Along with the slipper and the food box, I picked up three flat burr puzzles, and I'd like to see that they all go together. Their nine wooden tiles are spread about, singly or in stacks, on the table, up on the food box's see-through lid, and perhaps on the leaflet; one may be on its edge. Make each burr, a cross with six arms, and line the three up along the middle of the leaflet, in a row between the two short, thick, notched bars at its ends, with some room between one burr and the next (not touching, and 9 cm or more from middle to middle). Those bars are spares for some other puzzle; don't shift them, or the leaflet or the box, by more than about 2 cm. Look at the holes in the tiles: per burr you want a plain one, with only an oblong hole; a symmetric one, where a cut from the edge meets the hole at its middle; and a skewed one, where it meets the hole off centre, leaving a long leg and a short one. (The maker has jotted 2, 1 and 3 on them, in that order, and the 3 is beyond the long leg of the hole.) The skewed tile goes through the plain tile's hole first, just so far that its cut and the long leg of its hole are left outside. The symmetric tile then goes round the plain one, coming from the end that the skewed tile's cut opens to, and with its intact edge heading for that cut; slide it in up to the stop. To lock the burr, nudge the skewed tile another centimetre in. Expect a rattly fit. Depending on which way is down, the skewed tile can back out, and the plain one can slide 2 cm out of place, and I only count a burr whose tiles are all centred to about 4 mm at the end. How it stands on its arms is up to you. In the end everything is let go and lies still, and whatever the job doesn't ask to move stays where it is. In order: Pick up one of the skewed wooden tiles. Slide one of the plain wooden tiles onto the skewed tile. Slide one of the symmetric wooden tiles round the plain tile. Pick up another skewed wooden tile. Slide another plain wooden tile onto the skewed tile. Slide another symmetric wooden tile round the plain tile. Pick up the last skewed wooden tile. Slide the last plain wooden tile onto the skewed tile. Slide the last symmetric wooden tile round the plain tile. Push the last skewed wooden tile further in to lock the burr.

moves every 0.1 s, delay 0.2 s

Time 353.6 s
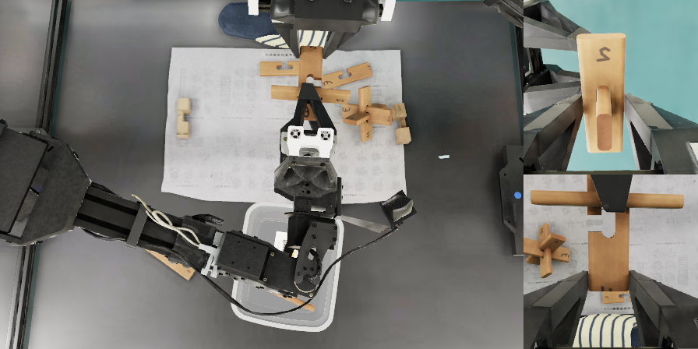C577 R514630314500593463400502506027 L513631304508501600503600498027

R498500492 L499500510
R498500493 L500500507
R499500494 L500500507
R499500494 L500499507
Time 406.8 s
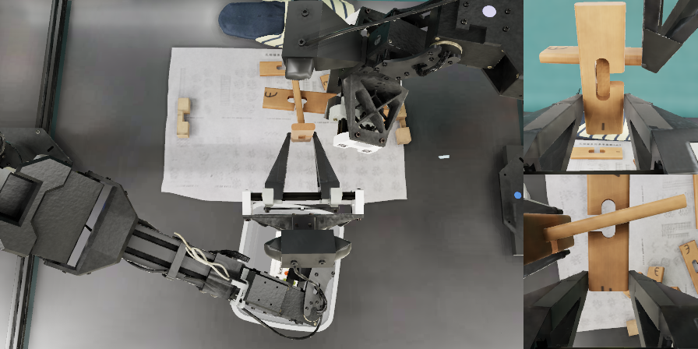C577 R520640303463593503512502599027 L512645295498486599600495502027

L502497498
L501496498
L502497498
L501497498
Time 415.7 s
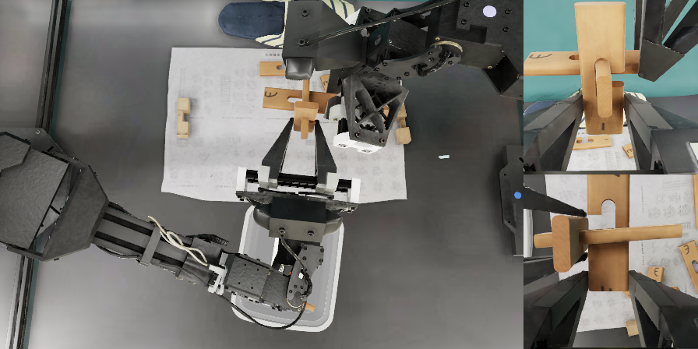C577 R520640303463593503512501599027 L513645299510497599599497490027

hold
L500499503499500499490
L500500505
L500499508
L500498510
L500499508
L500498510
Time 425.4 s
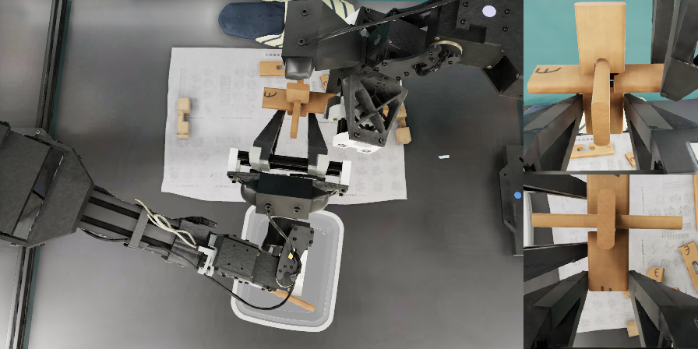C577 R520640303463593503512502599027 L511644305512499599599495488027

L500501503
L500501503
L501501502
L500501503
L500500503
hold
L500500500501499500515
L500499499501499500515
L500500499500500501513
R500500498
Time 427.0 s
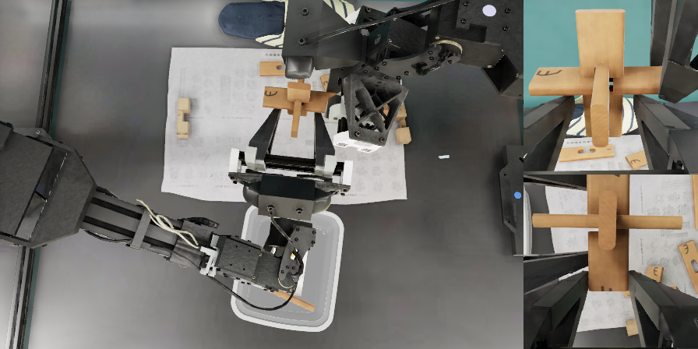C577 R520640303463593503512501599027 L512644305511498599599496489041

L496503463
L495503460
R498502500502498497490 L496503467498502503500
R496504502504497494490 L497502477496505505500
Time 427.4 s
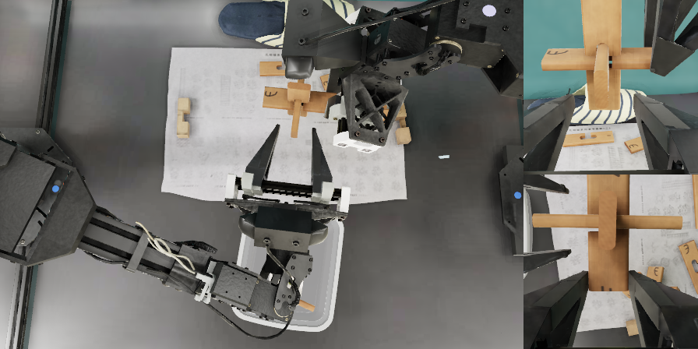C577 R520640303463593503512502599027 L510644295512497599599496488041

R490508505508494489490 L498503480494508510500
R483511507511492487490 L497501479492511513500
R478516510513491486490 L496499476491513513500
R475518512513492486490 L496499473491514513500
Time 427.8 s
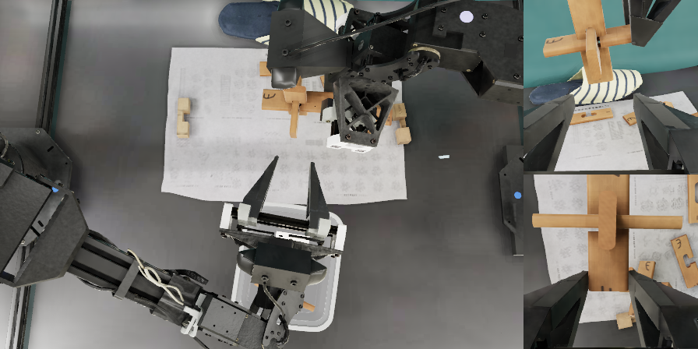C577 R519642304472596507509495600027 L510646285518503598598505481041

R472520514514492486490 L497500475491514514500
R471522515514492487490 L497501476491513514500
R479514510509494492490 L497500485493509508500
R480514511509495492490 L497501486493508508500
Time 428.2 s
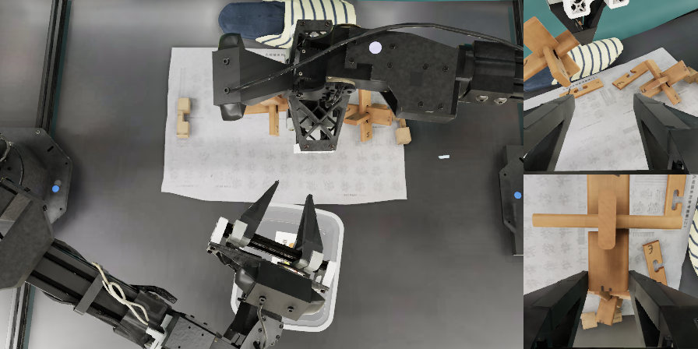C577 R511650308489597520496480598027 L510647276533517593591520464041

R476517513511494491490 L497501484493510510500
R479514510510494493490 L497500487494508508500
R479516509511494493490 L498500484493509508500
R476518512512493492490 L498502482492510510500
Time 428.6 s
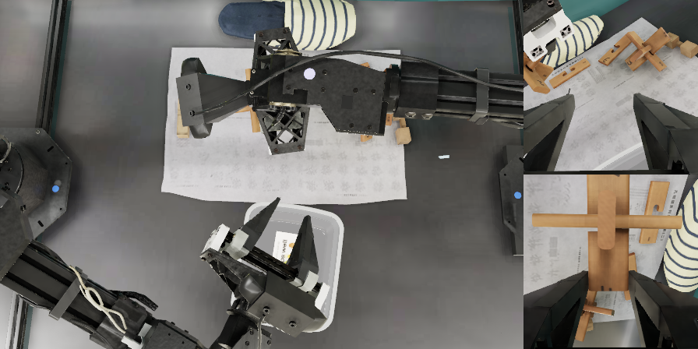C577 R503659313499595531486469594027 L510649269541529587583529452041

R481515510510495493490 L498501486494508508500
R482517509511495493490 L498500485493509509500
R480519511514494492490 L498502482492511512500
R485514508511495494490 L499500487493508507500
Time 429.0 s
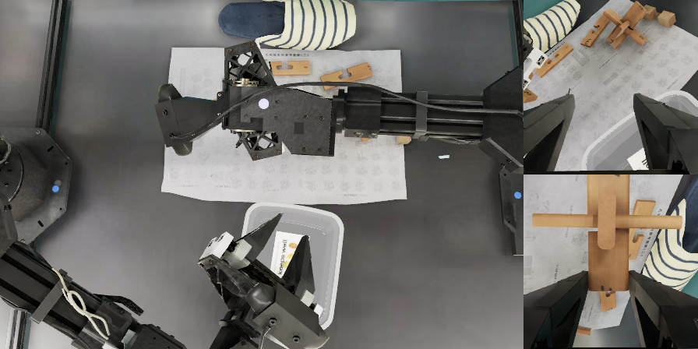C577 R497666316506591541477462589027 L510651264545538581574535443041

R487514506511494494490 L499499485492509507500
R486516507514493493490 L500500483491510510500
R489517506514494493490 L500500479490513512500
R493514503512495494490 L501501479489513512500
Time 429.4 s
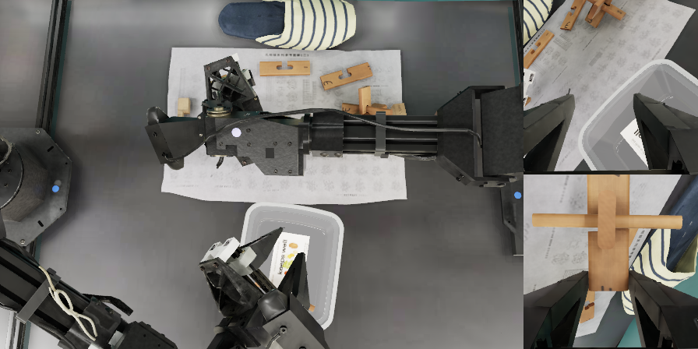C577 R492676319511583554465452580027 L509654258547552571559541431041

R495503502508497497490 L501501478489513512500
R497496502505498499490 L501501480489513512500
R497491502 L502500482488512512500
R498491502 L503500484488511512500
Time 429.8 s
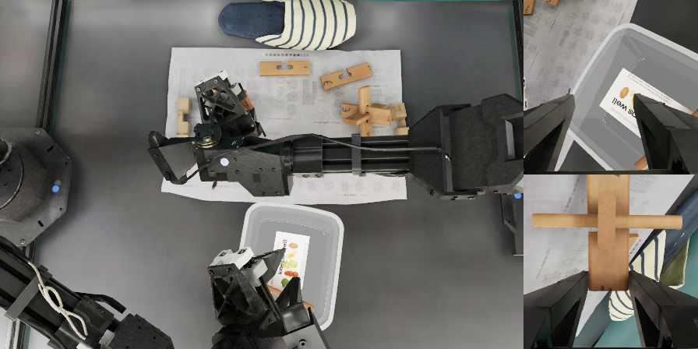C577 R491681320514577562458448574027 L509657251547565559540544420041

R498492500 L503500486488511512500
R497491500 L503502486488511512500
R498492500 L503503487489511512500
R499494500 L503502488490510511500
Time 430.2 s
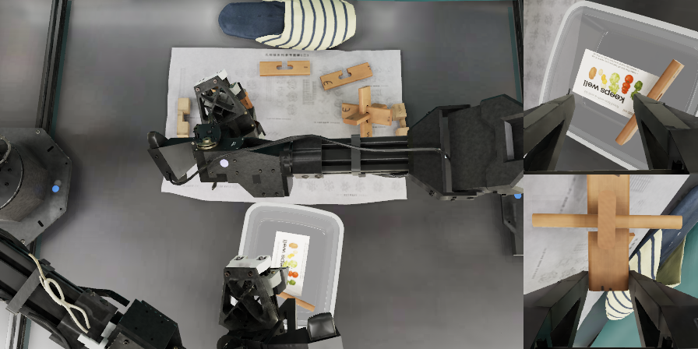C577 R491681320514576563458447573027 L508660245542579544518540410041

R499495500 L503504491492507509500
R499496501 L503505493493506508500
R500497500 L503506494493506508500
R500497500 L503507493493506509500
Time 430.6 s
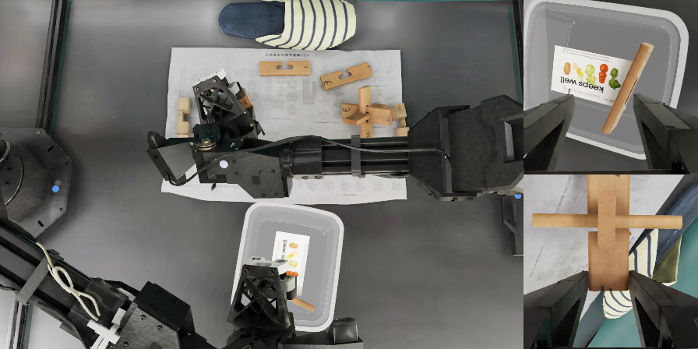C577 R490680320513576564458446573027 L508661241535588532501533406041

R500498499 L503504495494503506500
R500498500 L502504496495503505500
R500498499 L502503496495504506500
R500498500 L502502497495503504500
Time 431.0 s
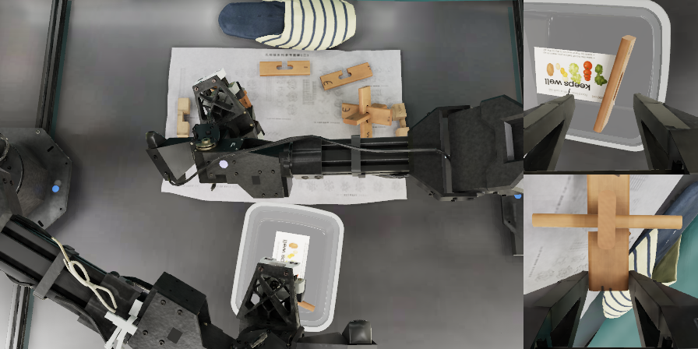C577 R490680320513576564458446573027 L508663239528593524491528404041

R500498500 L503501499496500501500
L503500499
L502500499
L502500499
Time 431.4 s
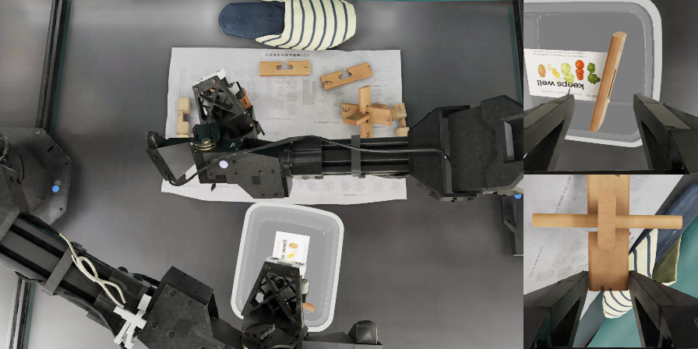C577 R490680320513576564458446573027 L508664239525595521486525404041

L502500498
L503499500
hold
hold
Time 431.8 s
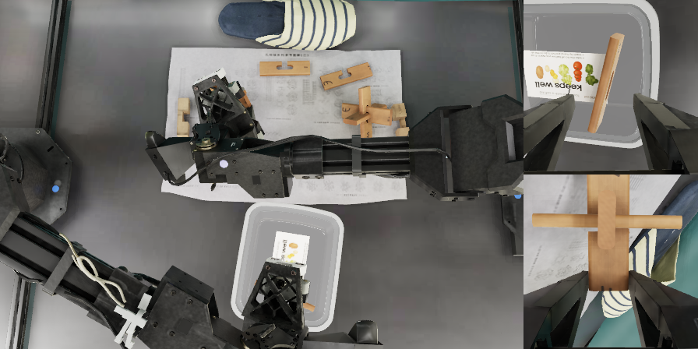C577 R490679320513576564458446573027 L508664238525595520486524404041

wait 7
R500503500
R500505500
R500507500
R501509500
R501511500
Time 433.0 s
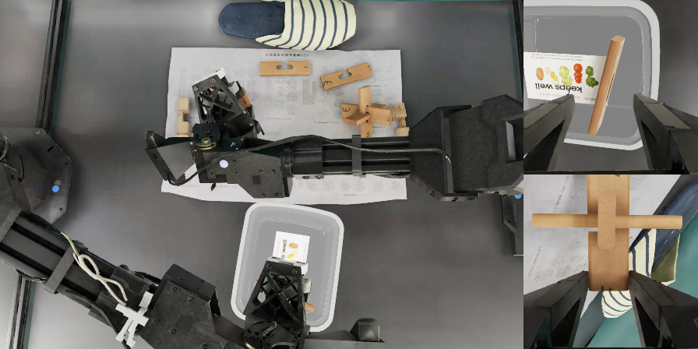C577 R490679320513576564458446573027 L509663238525595519487523404041

R501512500
R502514500
R502514499
R502516500
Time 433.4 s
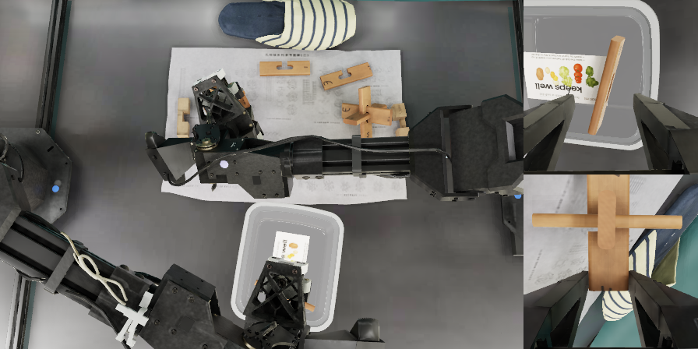C577 R490680320512576564458445573027 L509663238525595519487523404041

R502517500
R502518500
R503520500
R503522500
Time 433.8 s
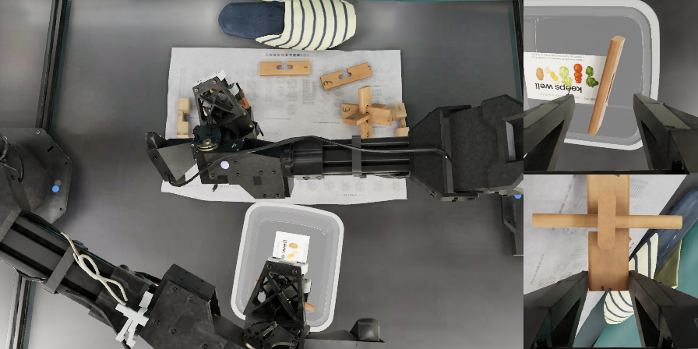C577 R489681320511576564459445573027 L509663238525595519487523404041

R503523501
R503520501
R503517501
R504517500500501497490
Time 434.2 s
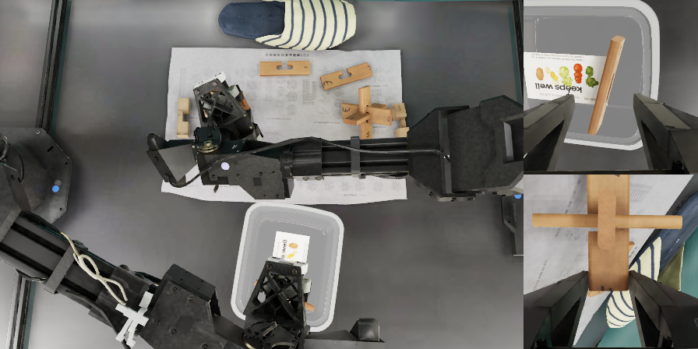C577 R489682320511576564459445573027 L509663238525595519487523404041

R504517501500501497490
R504517500500501497490
R504516500500501497490
R500500500500500500490
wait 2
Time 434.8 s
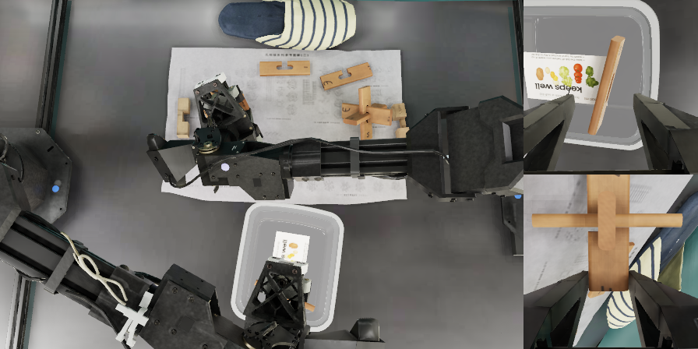C577 R489683320511576564459444572027 L509663238525595519487523404041

hold
R500500500500500500515 L499502498499503503500
R500500500500500500515 L500503498497506506500
R500499500500500500513 L500507497495509511500
L500510496493511513500
L499511495492512515500
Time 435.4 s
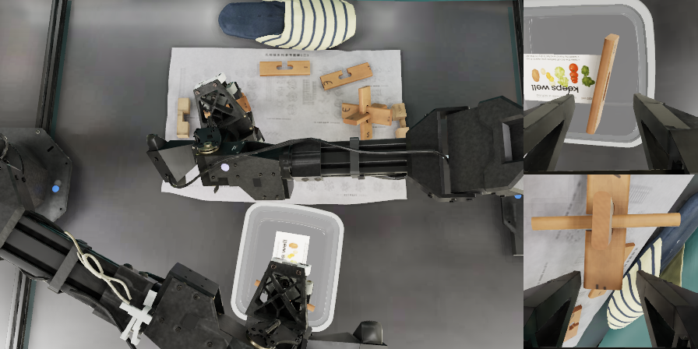C577 R489683320511576564459445573040 L509664237521596516481520404041

L498511495492513515500
R499496496 L498508496493511513500
R499492494 L498507497494509511500
R498485487 L498503497496505507500
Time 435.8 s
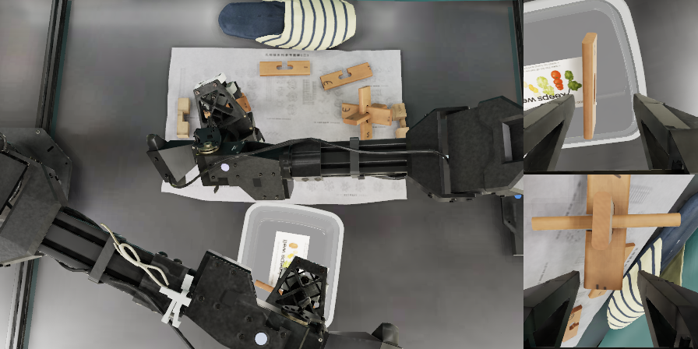C577 R489683320511576564459445573041 L508668236506600506464508407041

R495477481 L499501498498502503500
R493469476
R493464472 L499500498
R499467480493500506500
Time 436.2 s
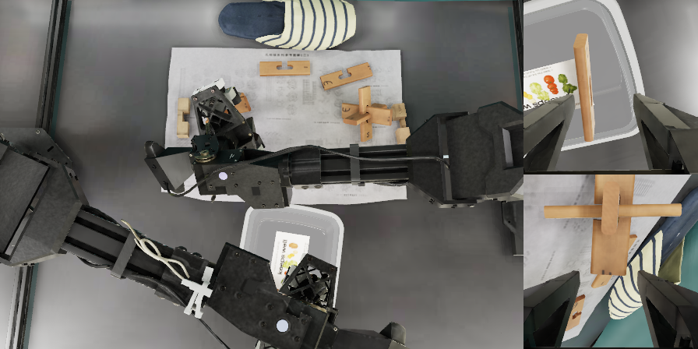C577 R489679316512575564458445572041 L508669236499600502459502409041

R506474488487500510500
R519476504484500512500
R530480517483501512500
R526486518488502509500
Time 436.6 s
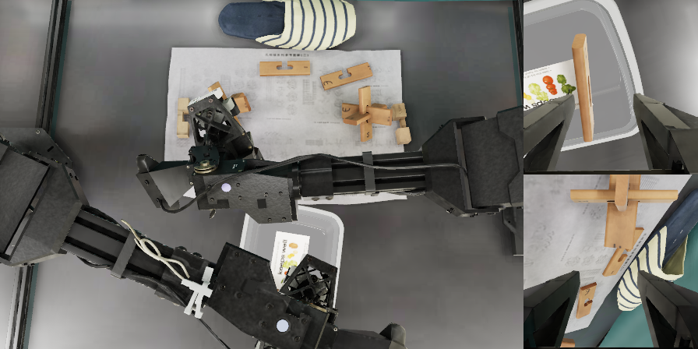C577 R491671308506583555459451577041 L508669236499600502459501409041

R526490520489502508500
R530494519489501507500
R532494519489500508500
R534495523490501508500
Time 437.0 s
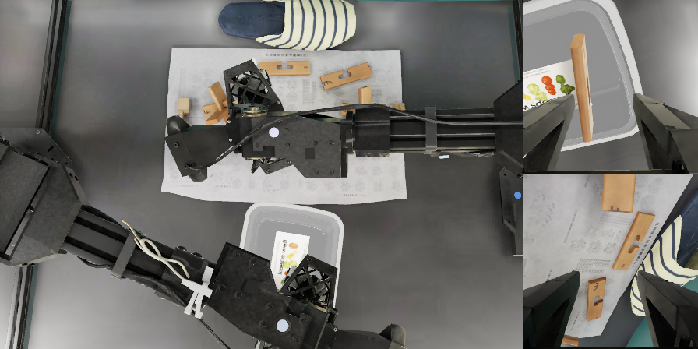C577 R499668313499590544464459584041 L508669236499600501459501409041

R535498524490501507500
R534499523490501506500
R534502523490501506500
R534504522490501507500
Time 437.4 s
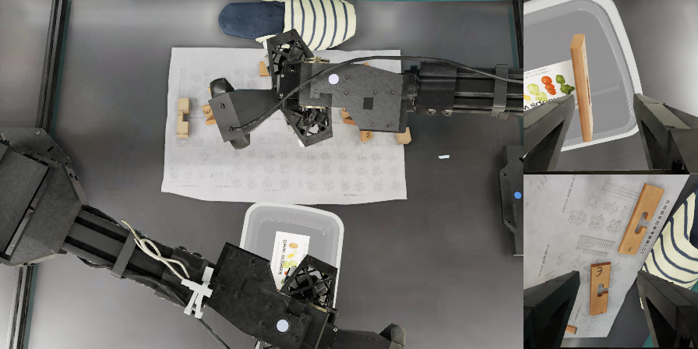C577 R511667320491594533466466588041 L508669236499600501459501409041

R533506522490502507500
R532507522490502507500
R532510522489502506500
R532511521489502506500
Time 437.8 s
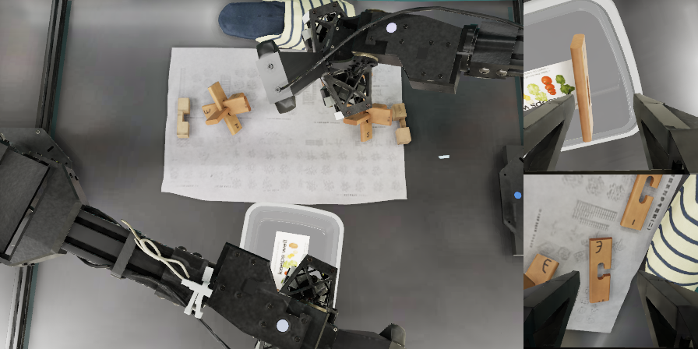C577 R523669328485596522468474591041 L508669236499600501459501409041

R531515521489502507500
R530518520488502507500
R527518518489502507500
R522521515489503507500
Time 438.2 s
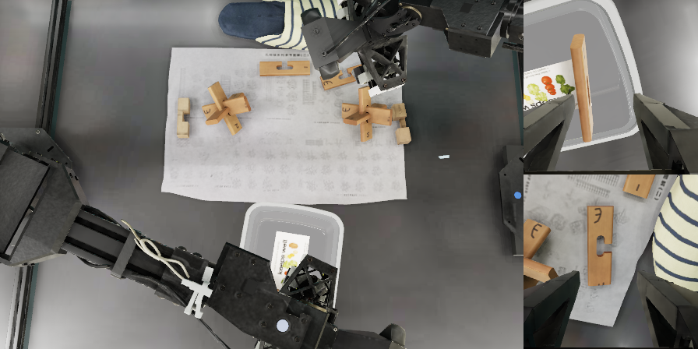C577 R535673335478597510468483593041 L508669236499600501459501409041

R517522511489503506500
R513522508490502505500
R512523507490502504500
R508519505492503502500
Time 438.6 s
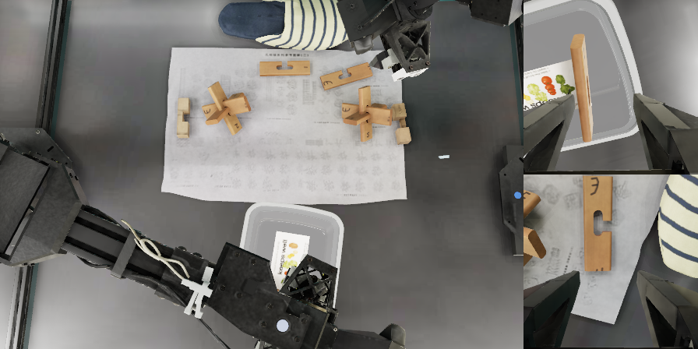C577 R543679341470595499469491595041 L508669236499600501459501409041

R505519502493503501500
R504519500494502501500
R503518499494501501500
R504516501495502501500
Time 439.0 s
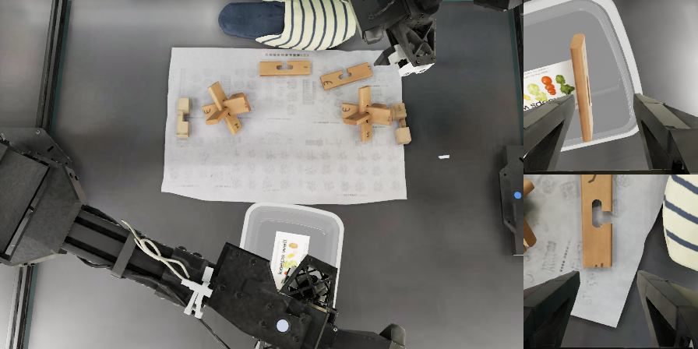C577 R545683342467594494470495595041 L508669236499600501459501409041

R503516500494502501500
R503517500494502501500
R503516500494502501500
R504513500496502500500
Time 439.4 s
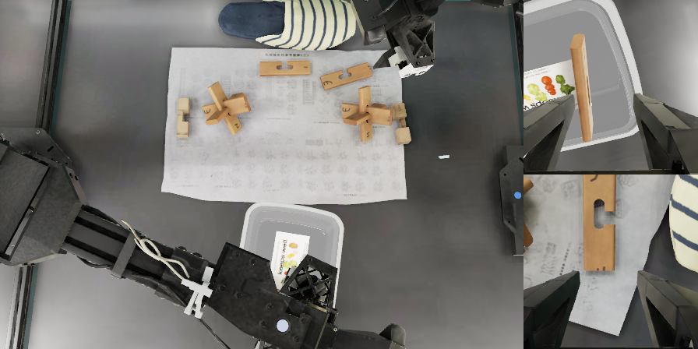C577 R545686343465593491469498595041 L508669236499600501459501409041

R503510499497502500500
R502508499497502500500
R502508499497502499500
R502508499497502499500
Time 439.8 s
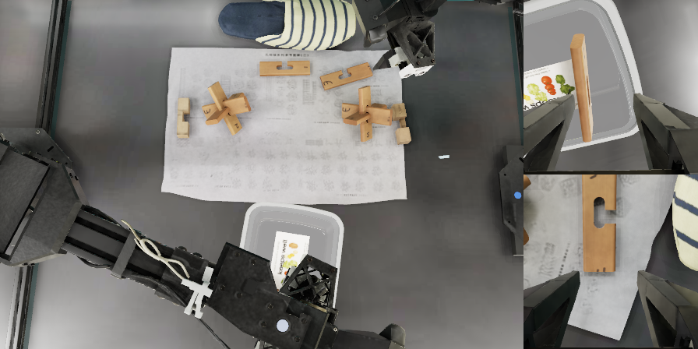C577 R545687343464593489470499595041 L508669236499600501459501409041

R502508499497502499500
R501505499
R501503500
R501502500
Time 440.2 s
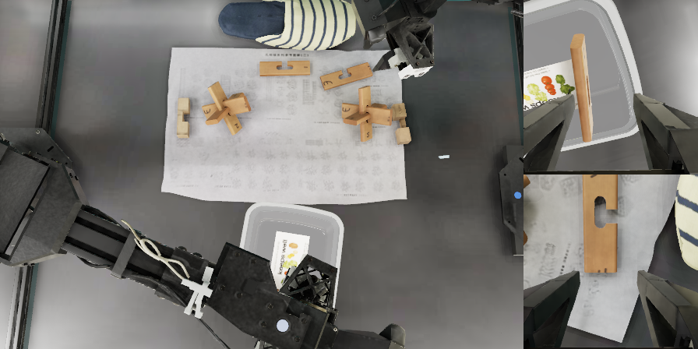C577 R546689343464593488470501596041 L508669236499600501459501409041

hold
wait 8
R501501498
R502503495
R501503493501501501500
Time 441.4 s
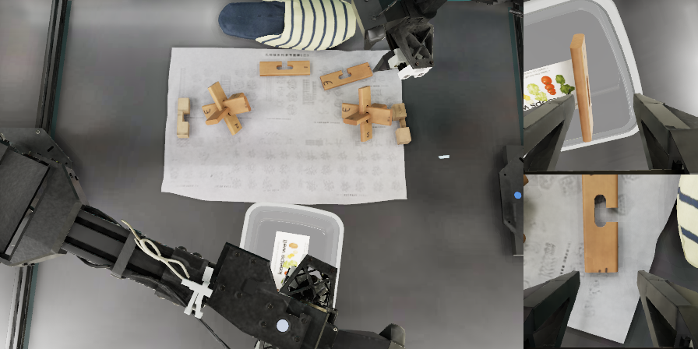C577 R546690342465593488471502596041 L508669236499600501459501409041

R500502494
R497501496
R495501497
R493502497
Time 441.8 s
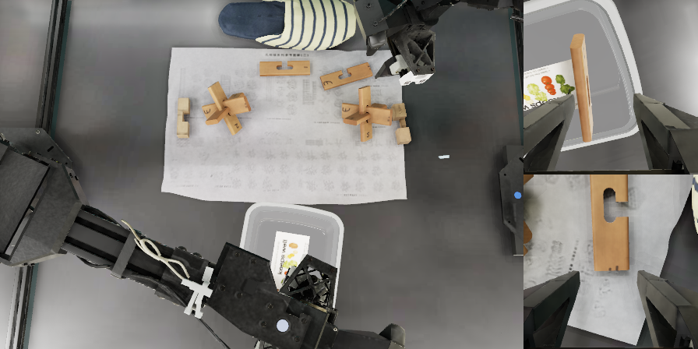C577 R547692341464593488474503597041 L508669236499600501459501409041

R494503497
R495506497
R495507498
R496507498
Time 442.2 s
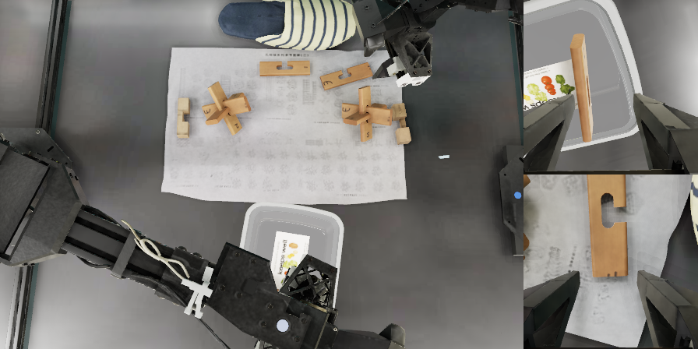C577 R546693341464592489474502597041 L508669236499600501459501409041

R497508499
R497506498
R497505498
R496506498
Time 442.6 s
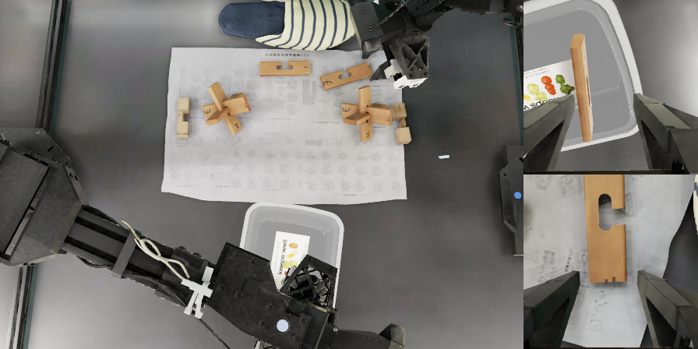C577 R546696341464592489474502597041 L508669236499600501459501409041

R497504498
R497502497
R497500497
R498500497
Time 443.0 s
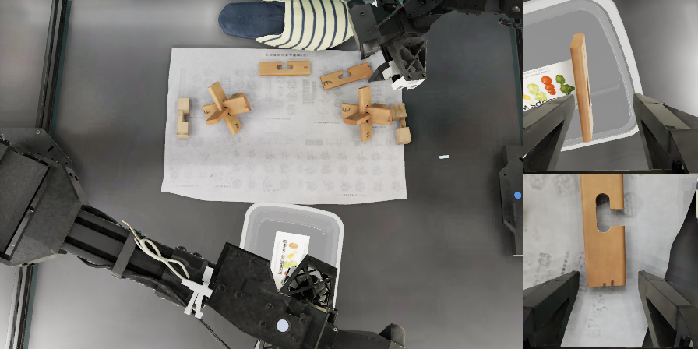C577 R546697341464592489474502597041 L508669236499600501459501409041

R498500497
R498500497
R498500498
R499500498
hold
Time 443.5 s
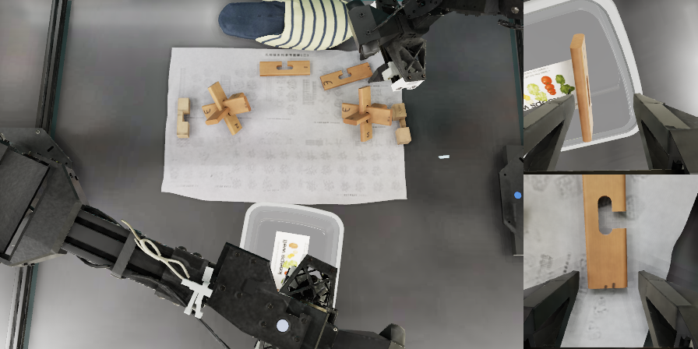C577 R545697341464592489473501596041 L508669236499600501459501409041

hold
hold
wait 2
R500500500500500500460
R499499500500500500460
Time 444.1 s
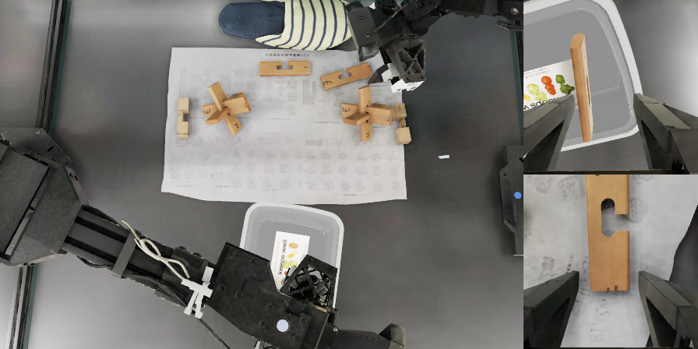C577 R545697341464592488472501596041 L508669236499600501459501409041

R499499501500500500473
R500500500500500499474
R500499501500500500474
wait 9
L497500500500500500464
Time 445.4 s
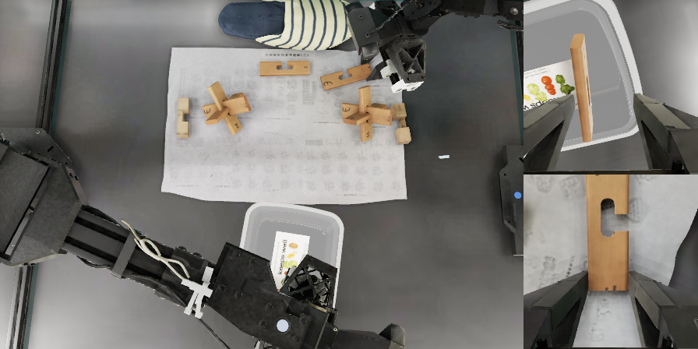C577 R545697340464593488472502596027 L508669236499600501459501409041

L494503499500500500464
L495501500500500500478
L494498499
L493496499
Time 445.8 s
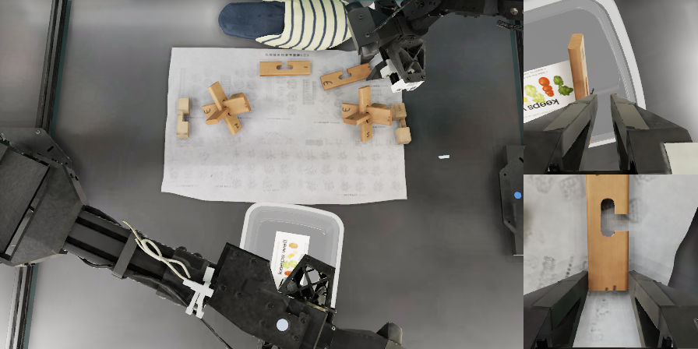C577 R545697341464593488472501596027 L507671236498600502459501409005

L494494499
L496495498
L496498498
L496500499
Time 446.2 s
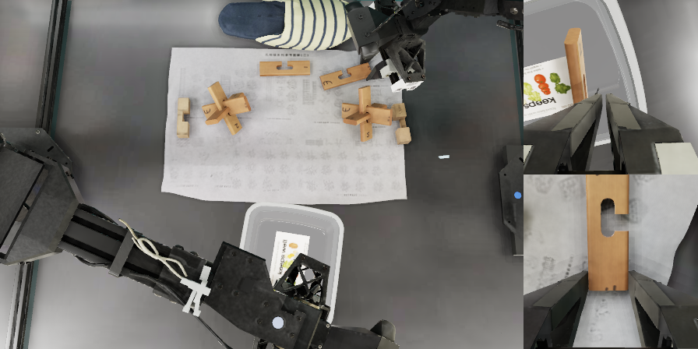C577 R545697341464593488472501596027 L505672236497600502459501409002

L496500499
L497498498
L498498498
L499500499
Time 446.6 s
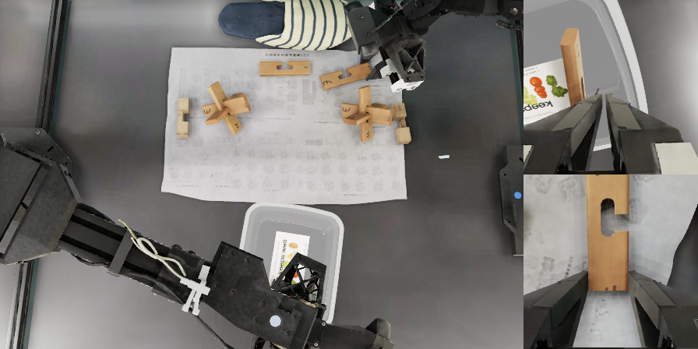C577 R545697341464593488472501596027 L505675237497600502459501409002

L498501497
L499498501
L501496503
L501496504
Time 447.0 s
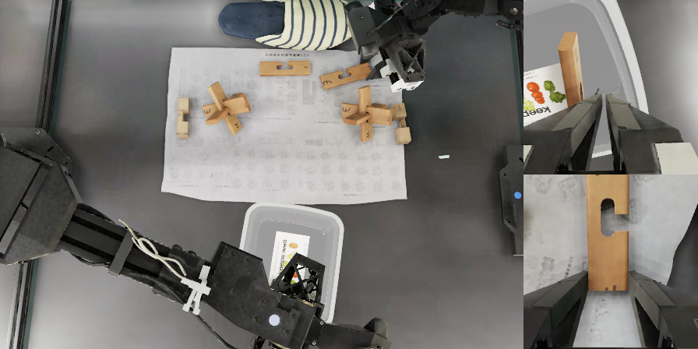C577 R545697341464592488472501596027 L505677237498600502459501409002

L501496506
L503496509
L502496509
L503496509
